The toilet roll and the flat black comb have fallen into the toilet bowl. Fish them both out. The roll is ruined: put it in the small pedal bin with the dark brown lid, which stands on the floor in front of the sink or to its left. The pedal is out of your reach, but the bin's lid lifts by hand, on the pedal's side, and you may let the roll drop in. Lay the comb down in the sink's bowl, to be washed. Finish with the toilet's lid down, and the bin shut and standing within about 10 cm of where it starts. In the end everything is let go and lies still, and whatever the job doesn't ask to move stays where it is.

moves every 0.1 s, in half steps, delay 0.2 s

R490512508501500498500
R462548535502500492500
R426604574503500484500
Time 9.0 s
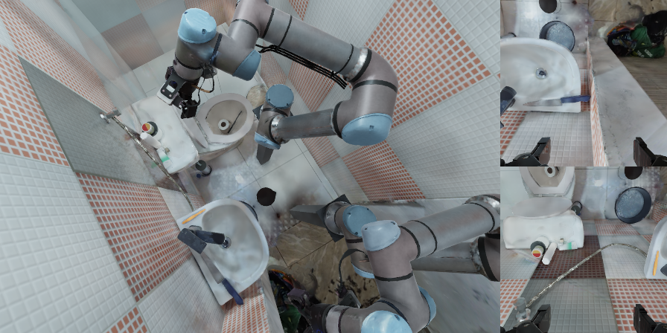C581 R442687328459589478549501413088 L535686174461589474554499416088

R394674620505500476500
R408656607504500478500
R406710642503500470500
R434664608501500478500
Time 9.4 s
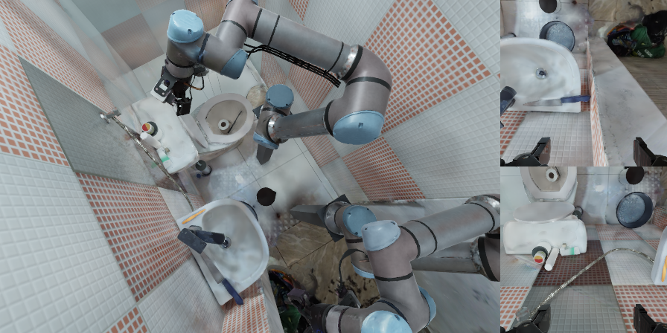C581 R435697335464591479549499413088 L535686174461589474554499416088

R440722640500500471500
R461674608499500478500
R475732636496498471500
R488682602496498476500
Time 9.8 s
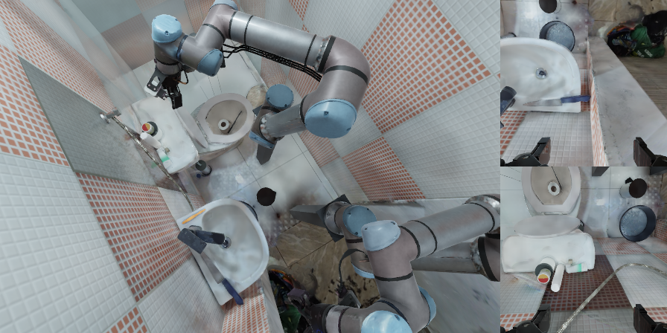C581 R425719350474594480549494413088 L535686174461589474554499416088

R509734623491496472500
R514680593493498477500
R539722602488496473500
R565742598485496471500
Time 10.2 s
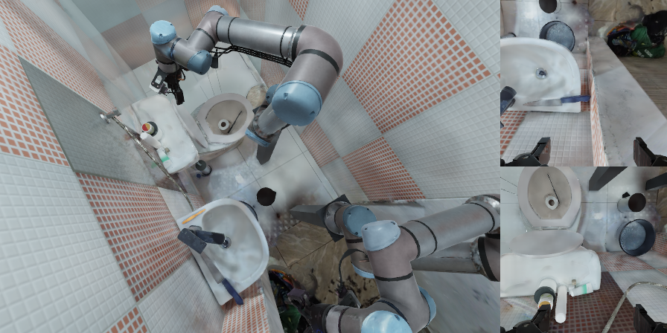C581 R423744365485596478549487414088 L535686174461589474554499416088

R558698575487496476500
R574698565486496478500
R577674549485498480500
R570642535487498485500
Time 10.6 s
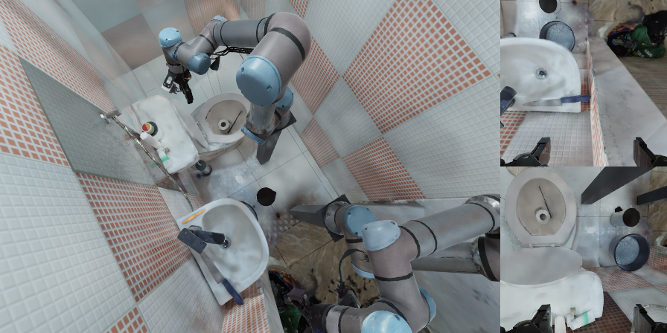C581 R428770376496596473548478415088 L535686174461589474554499416088

R552598522490498489500
R534560512494500493500
R517532506
R509516504
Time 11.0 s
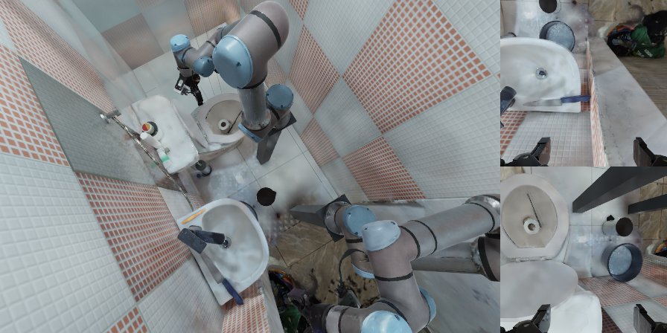C581 R436788381503595468547470417088 L535686174461589474554499416088

R504508502
R502504501
hold
hold
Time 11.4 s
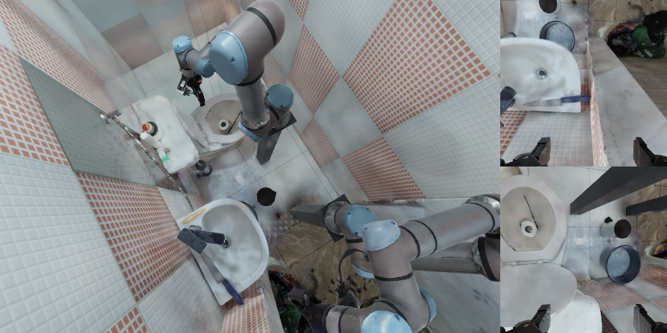C581 R437790381504594467547469417088 L535686174461589474554499416088

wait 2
R497504505499498502500
R492520523501496503500
R483544547505494504500
R475574579507490508500
R469608609511488510500
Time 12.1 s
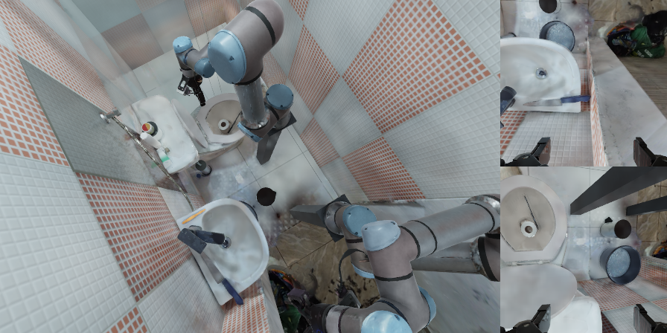C581 R437792382504594467547469417088 L535686174461589474554499416088

R468642635515484511500
R474676656519482511500
R484706667521478512500
R493666629518482508500
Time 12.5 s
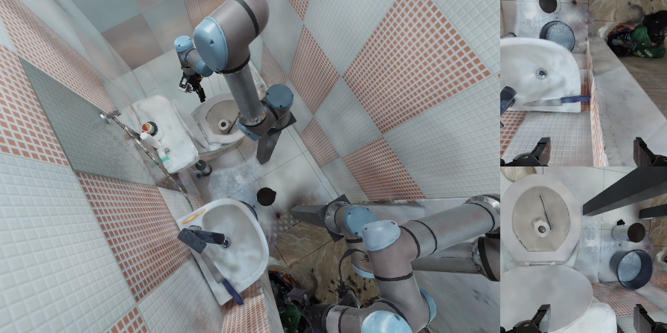C581 R434803394502596471552474419088 L535686174461589474554499416088

R507684629518482508500
R524702624519480507500
R543730626521478507500
R540686595517482506500
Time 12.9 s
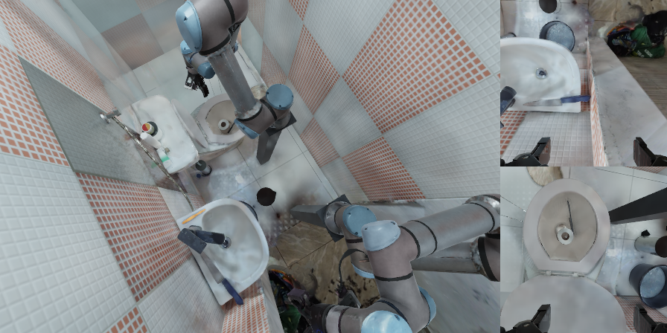C581 R433826411500598479559483421088 L535686174461589474554499416088

R554696587518482504500
R568700571519480502500
R584710561522480501500
R594710548522480501500
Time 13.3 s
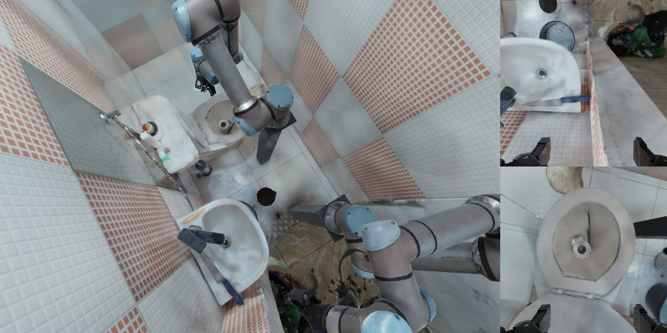C581 R438850424499599486566490425088 L535686174461589474554499416088

R598696530520482500500
R593672514518484499500
R580638504514486498500
R561600497510490498500
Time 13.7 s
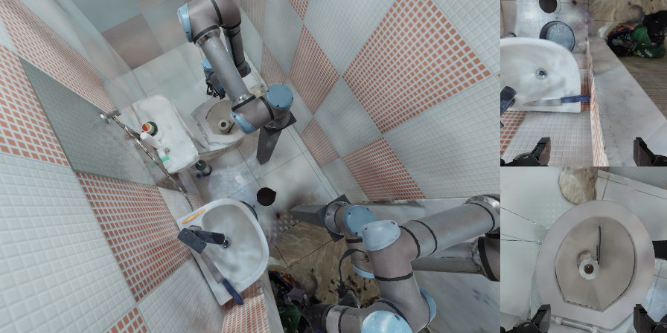C581 R448875431499600495572497430088 L535686174461589474554499416088

R539564496507492499500
R523536498
R512518499
R504508500
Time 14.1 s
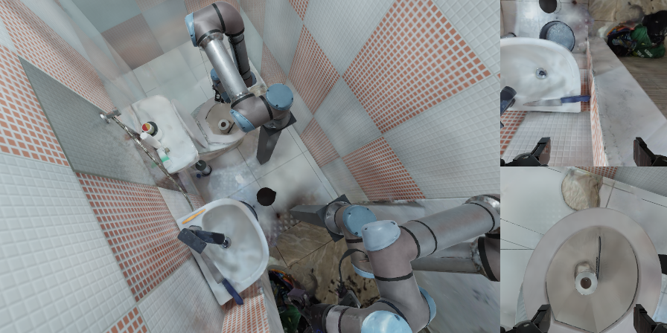C581 R456889431500600500575500434088 L535686174461589474554499416088

R502504501
hold
hold
hold
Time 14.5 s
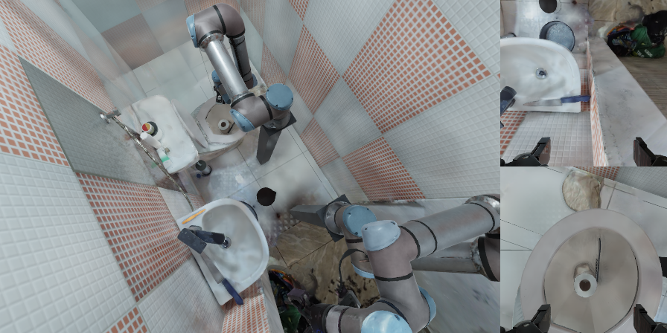C581 R457890431500600500576500435088 L535686174461589474554499416088

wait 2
R498508504
R496534509501500498500
R492574516504500495500
R493624521506500492500
R493672521510498487500
R494714517513498486500
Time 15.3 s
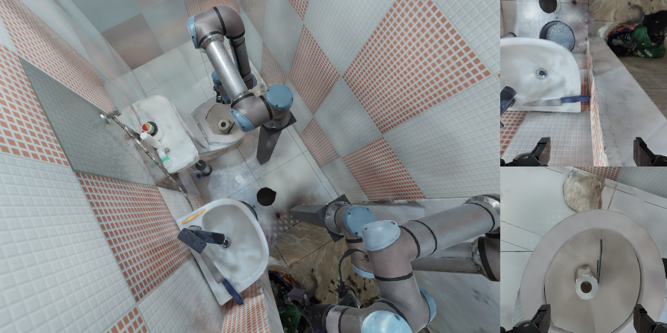C581 R457894432501600501576500435088 L535686174461589474554499416088

R501744507517498483500
R511764494518496484500
R511706490515498487500
R522708477515498487500
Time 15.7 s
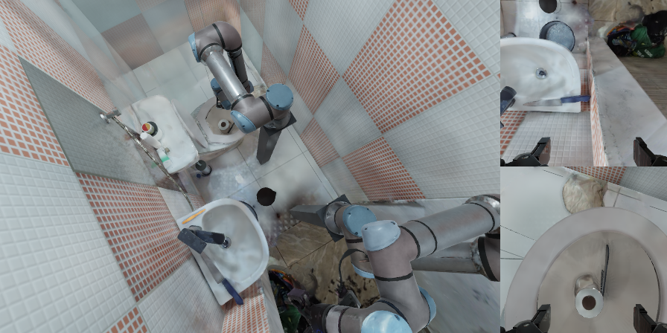C581 R456918435506600506576499435088 L535686174461589474554499416088

R530706463515498487500
R541710450517498486500
R550704439517498486500
R554682437517498488500
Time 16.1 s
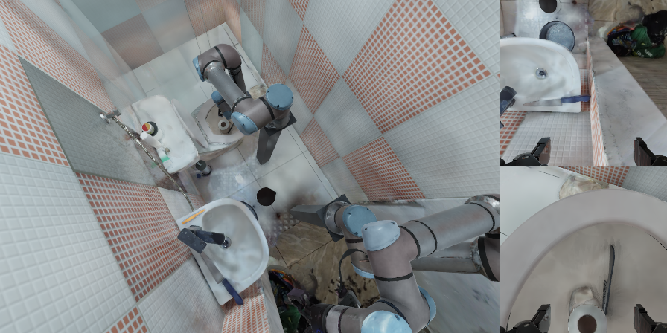C581 R458944433512598513577499436088 L535686174461589474554499416088

R552650440513498491500
R542608451510498493500
R529570465506498496500
R519540478
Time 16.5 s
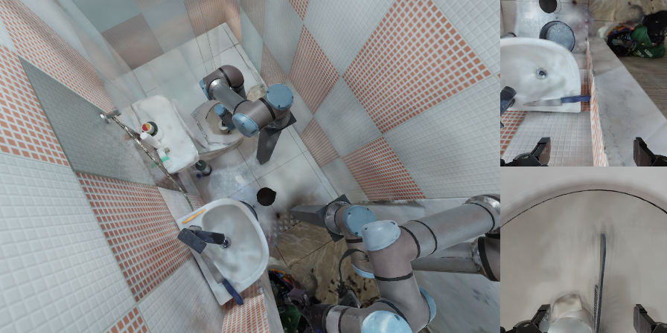C581 R464967426517597520577500436088 L535686174461589474554499416088

R510520487
R505510494
R502504496
hold
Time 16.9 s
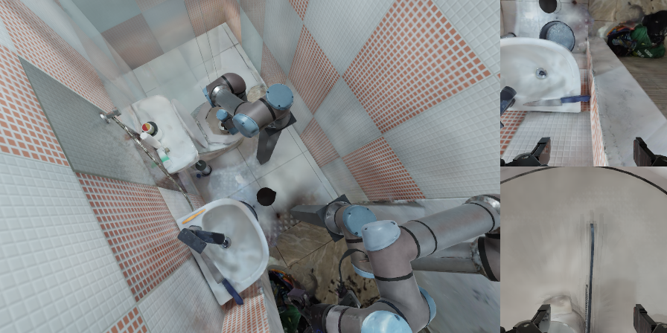C581 R467973423518596522577500437088 L535686174461589474554499416088

hold
hold
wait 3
R503512503500500500481
R504522506500500500481
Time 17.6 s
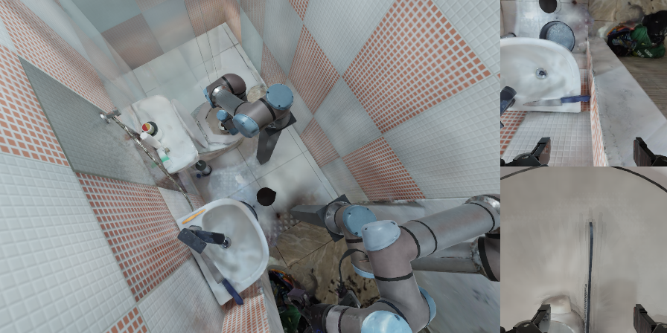C581 R467973423518596522578500437088 L535686174461589474554499416088

R506528507500500500481
R507536510
R508540510500500500471
R507536510500500500482
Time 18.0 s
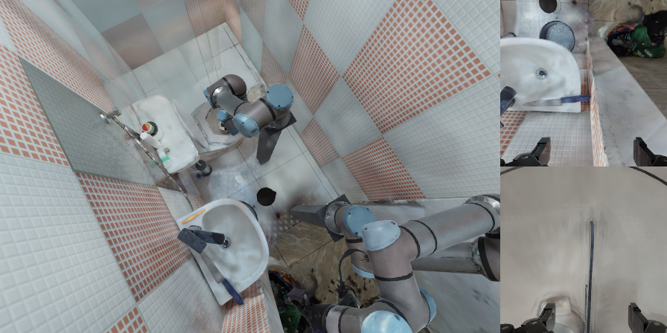C581 R467975423518596522578500437073 L535686174461589474554499416088

R508540510500500500463
R508542510500500500463
R508544510500502500472
R507536510500502500482
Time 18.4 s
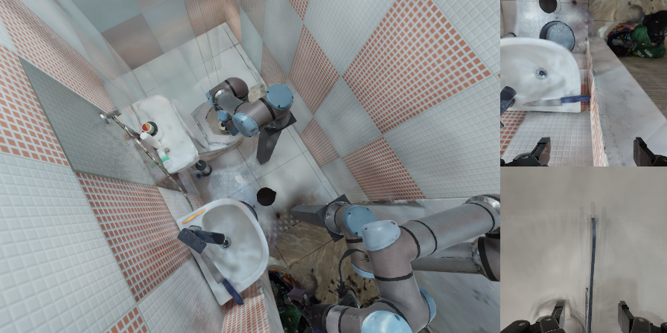C581 R468980425518596522578500437055 L535686174461589474554499416088

R507536508500502500483
R507534508500500500492
R507532508500500500492
R507532508500500500492
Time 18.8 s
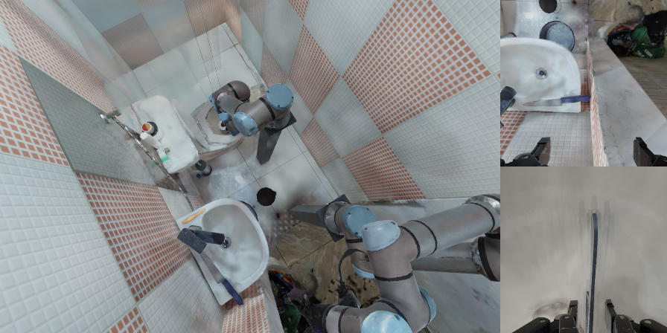C581 R469984426518596522578501437032 L535686174461589474554499416088

R506530507
R506528507
R505522504
R503516503498500499476
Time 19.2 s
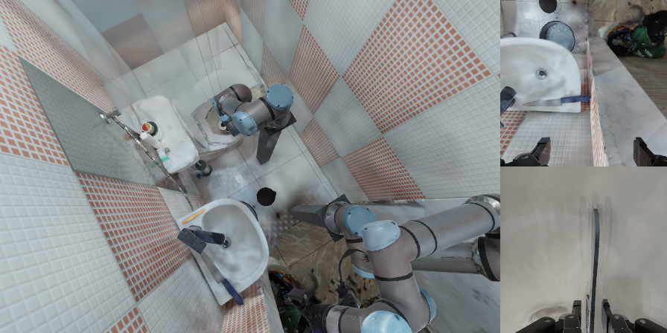C581 R469988427518596523578501437024 L535686174461589474554499416088

R503510503498500499476
R502506501498500499476
hold
R502502501500500500486
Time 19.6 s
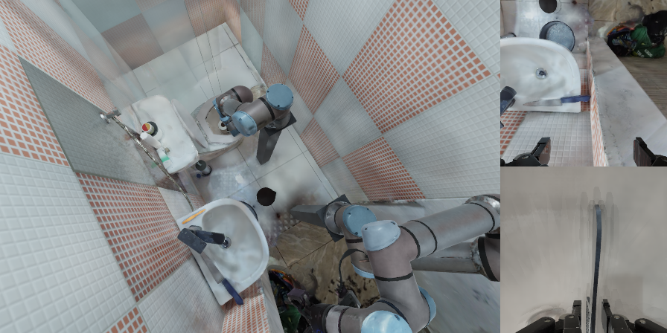C581 R470990427518596522578500437019 L535686174461589474554499416088

R502500501500500500495
R502500501500500500495
R500500500500500500495
hold
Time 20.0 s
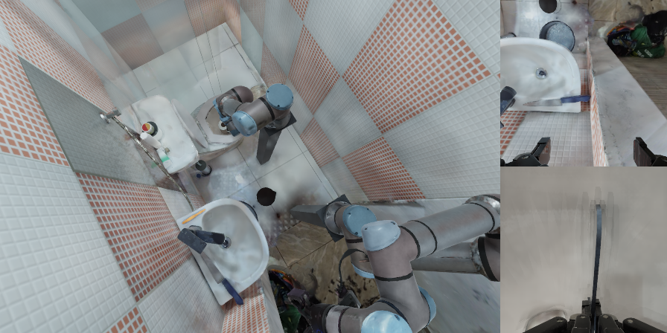C581 R470991427518596522578500437005 L535686174461589474554499416088

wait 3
R501488498
R499476497
R498464495
R495454497
R493462501
R492470503
R494482504
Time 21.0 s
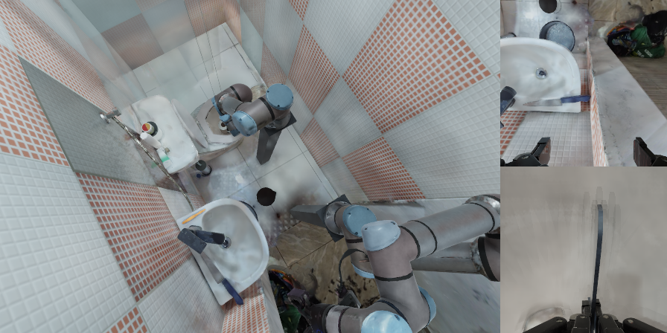C581 R470988426518596522578500437006 L535686174461589474554499416088

R494488504
R494492504
R496494505
R496496505
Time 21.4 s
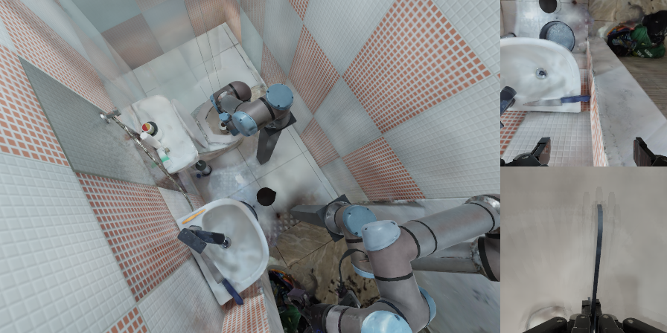C581 R470985426518596522578500437006 L535686174461589474554499416088

R496498505
hold
hold
hold
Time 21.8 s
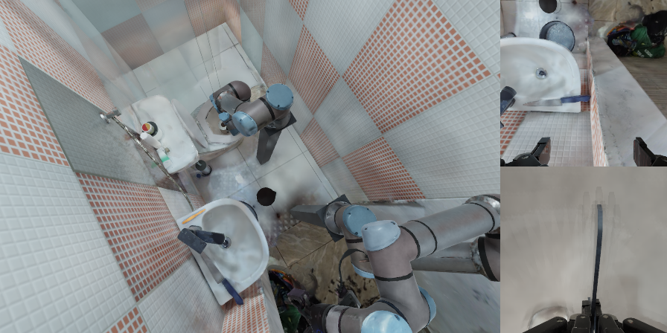C581 R469985426518596522578500437005 L535686174461589474554499416088

hold
hold
hold
hold
R503500497
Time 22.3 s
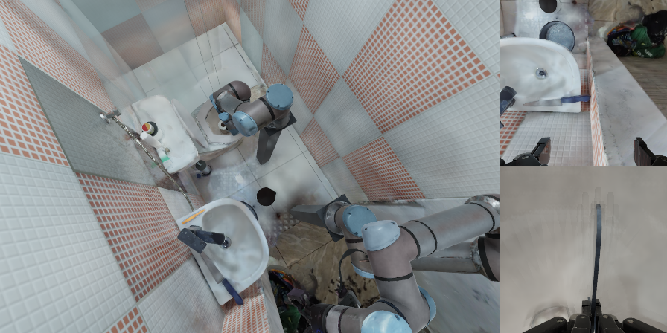C581 R469985427518596522578500437005 L535686174461589474554499416088

R503500497
R502498496
R500490496
R497474497497498501495
R490454498495498502495
R485432500491496505495
R483410494490494507495
R482386492488492508495
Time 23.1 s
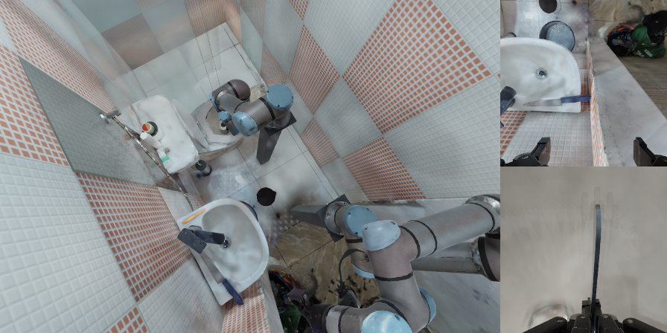C581 R469982426518596521578499437005 L535686174461589474554499416088

R483364485488490508495
R485342480485490508495
R488320473484488510495
R492302465484488510495
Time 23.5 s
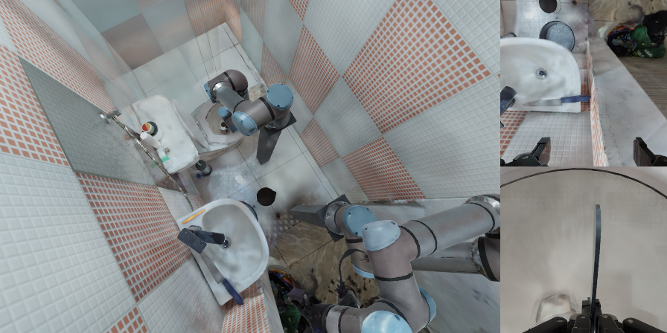C581 R467970424515597517580498440005 L535686174461589474554499416088

R493286457484488510495
R498274448486488511495
R502268444486490511495
R504268438486490511495
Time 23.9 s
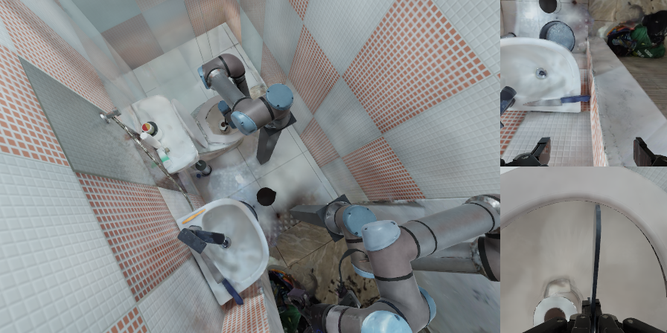C581 R466948420510599511583498444005 L535686174461589474554499416088

R508272435486490511495
R510284436488490512495
R511302439489492510495
R510326445491492509495
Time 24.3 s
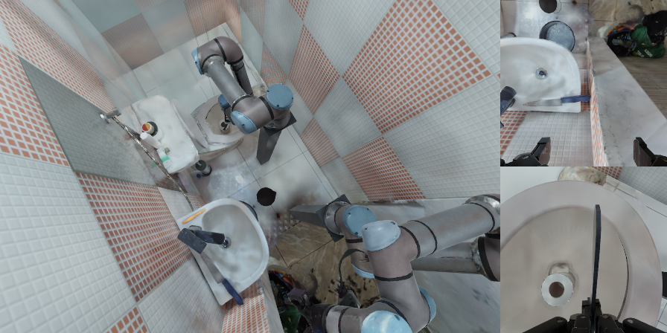C581 R467920413505600505585498448005 L535686174461589474554499416088

R508358453492494507495
R505396465496496505495
R504432478
R501460489
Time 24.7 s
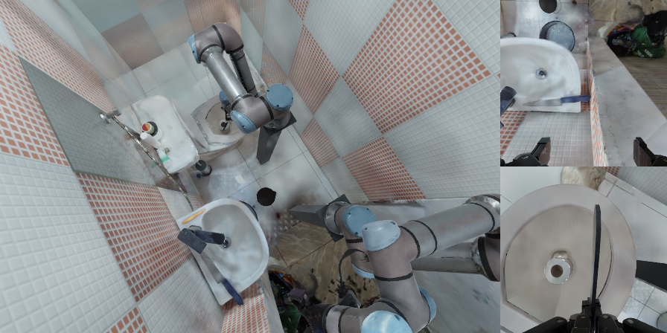C581 R468899406501600501587499451005 L535686174461589474554499416088

R500478496
R498488499
R497494501
R497496501
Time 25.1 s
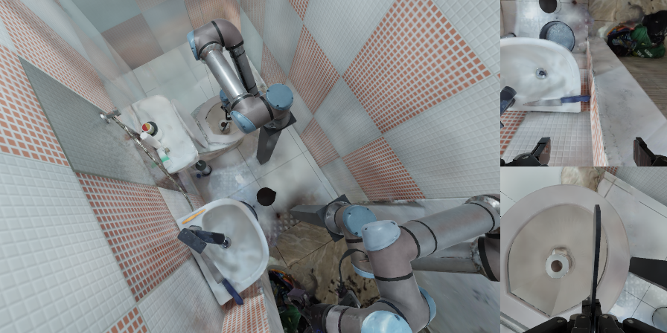C581 R469893404501600500587499451005 L535686174461589474554499416088

hold
hold
hold
hold
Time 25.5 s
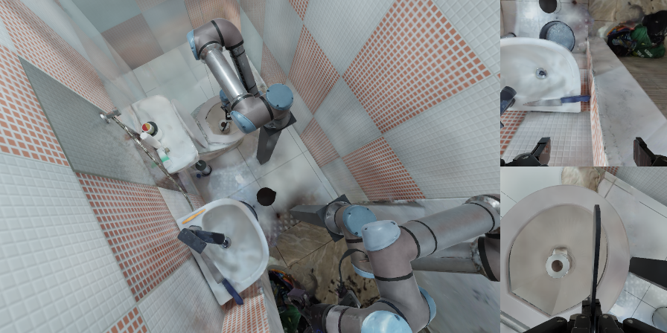C581 R469892404500600500587500452006 L535686174461589474554499416088

hold
R498500499500498500495
R493494497499492497495
R483486490498482495495
R472474480497470492495
R459462470497456488495
R447446458499442484495
R437432442498428479495
R429414425498416475495
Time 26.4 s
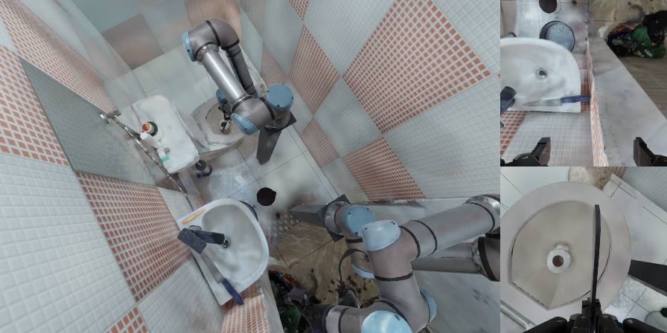C581 R465889402503600500592497462006 L535686174461589474554499416088

R425398406500406471495
R423380385501396470495
R429364363503386466495
R438346343503380464495
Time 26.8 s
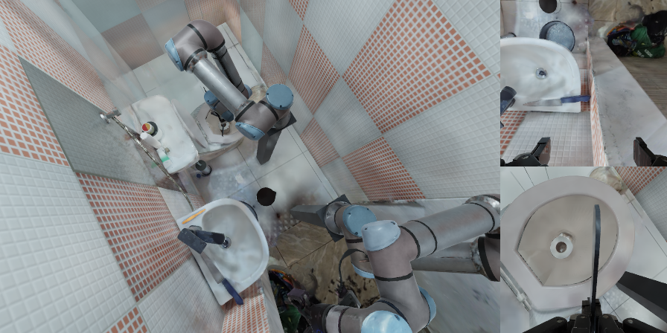C581 R457880394513599502599488494006 L535686174461589474554499416088

R453330326507372461495
R473316311508368460495
R488356351507398470495
R505346346508394468495
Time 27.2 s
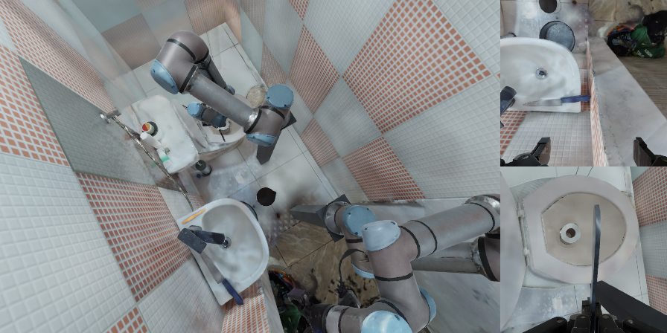C581 R448862376524596512587473541006 L535686174461589474554499416088

R526336340511390467495
R548316326514378465495
R544350362513402473495
R564340362516398470495
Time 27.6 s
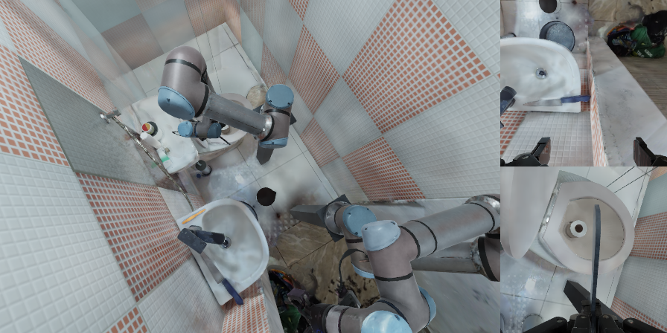C581 R448843356527592528555462574006 L535686174461589474554499416088

R584332367519394469495
R604316365521382468495
R590354396518406475495
R601348406521402474495
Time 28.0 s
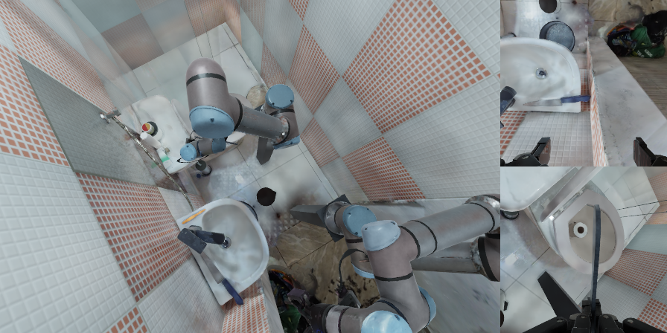C581 R454823338523587545513452587006 L535686174461589474554499416088

R613348418523402475495
R625338426525396474495
R633336436530392474495
R633340451531394477495
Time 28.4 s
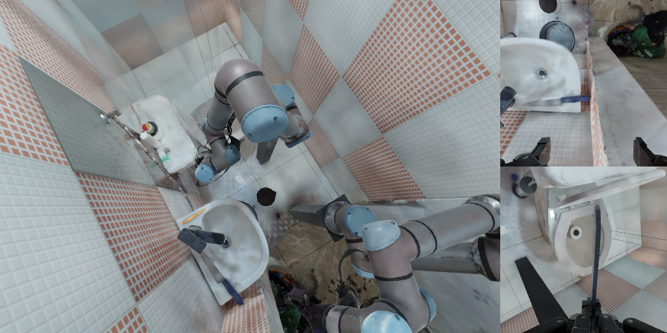C581 R467804326510580559471446579006 L535686174461589474554499416088

R625352468530402479495
R614368482528410482495
R598386493527422484495
R581406500523434489495
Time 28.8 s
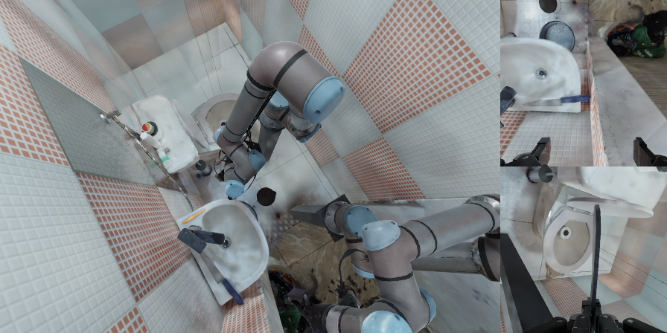C581 R482785319489573568436443551006 L535686174461589474554499416088

R564426505519448491495
R544446505514462493495
R529466505509476495495
R516480503505486498495
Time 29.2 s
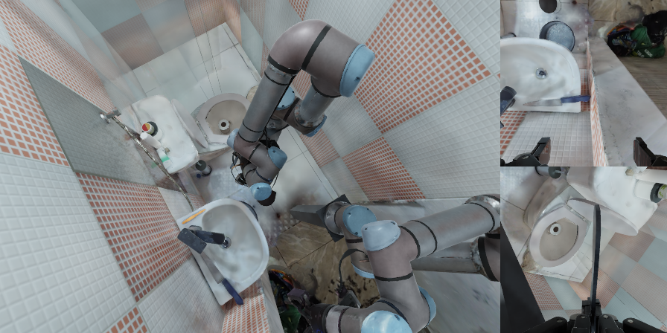C581 R493773318473567569422443525006 L535686174461589474554499416088

R507490503503492499495
R504496502
hold
hold
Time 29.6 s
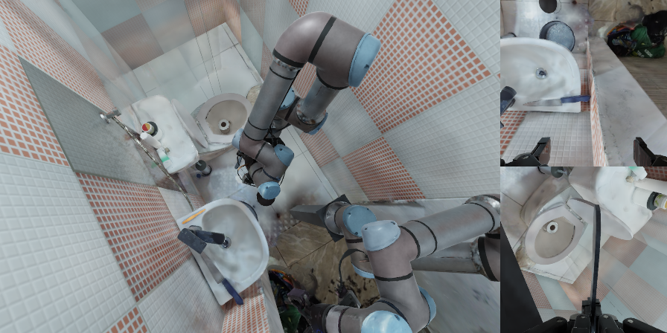C581 R495770318469566568419444517006 L535686174461589474554499416088

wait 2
R492500479498496499495
R474500418490484498495
R452502328482468496495
R439504223472446494495
R449504254477452494495
